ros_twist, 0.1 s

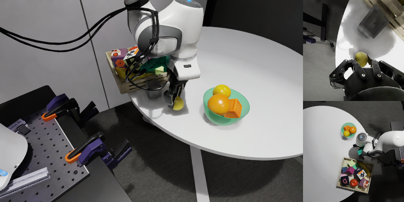R 530 -112 30, 0 1 -100, 96 27 1, 49. Camera 162 -397 498, 46 53 -71, 75 -66 1

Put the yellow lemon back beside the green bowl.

twist: {linear: {x: 0.017, y: -0.002, z: 0.014}, angular: {x: 0.07, y: -0.03, z: -0.02}}
gripper: {position: 0.070}
